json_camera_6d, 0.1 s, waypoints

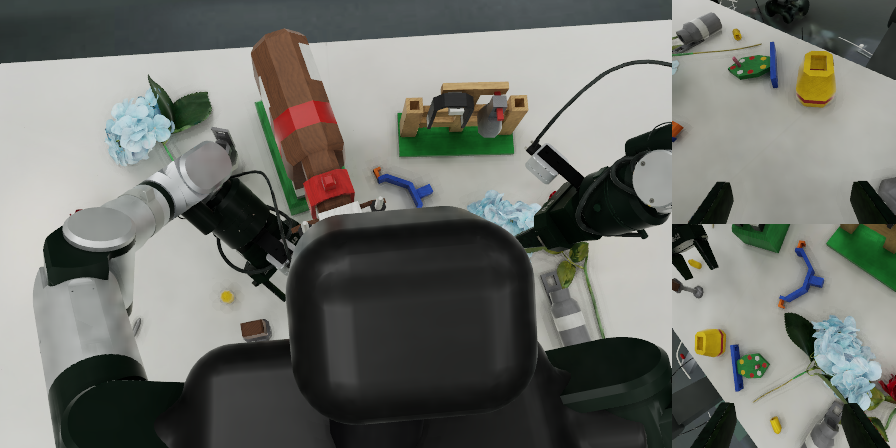R 295 2 992, -49 22 85, 65 -55 52, 76. L -64 77 1119, 63 63 45, -65 75 -13, 82. Camera 1192, 0 -22 -98
{"right": {"position": [0.295, 0.002, 0.992], "rotation": [-0.579, -0.806, -0.123, 0.654, -0.550, 0.520], "gripper": 0.076}, "left": {"position": [-0.064, 0.077, 1.119], "rotation": [0.423, 0.210, -0.881, -0.648, 0.750, -0.133], "gripper": 0.082}}

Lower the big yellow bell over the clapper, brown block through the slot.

{"right": {"position": [0.295, 0.002, 0.992], "rotation": [-0.580, -0.805, -0.123, 0.652, -0.549, 0.522], "gripper": 0.076}, "left": {"position": [-0.030, 0.131, 1.128], "rotation": [0.383, 0.231, -0.894, -0.729, 0.670, -0.139], "gripper": 0.082}}
